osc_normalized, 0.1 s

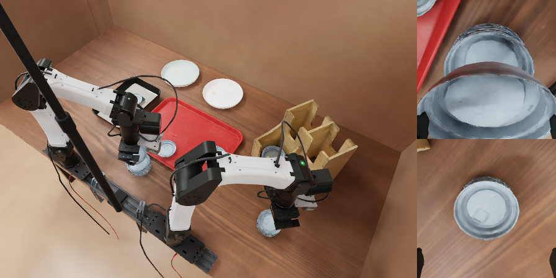R 217 -485 129, 0 1 -100, -74 -68 0, 95. L 138 34 108, -6 10 -99, -85 -53 0, 87. Camera -165 -501 965, 48 33 -81, 57 -82 0

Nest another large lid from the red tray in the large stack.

[0.000, 0.000, 0.000, 0.000, 0.000, 0.000, -1.00, 0.000, -0.001, -0.036, 0.023, 0.015, -0.003, -0.75]
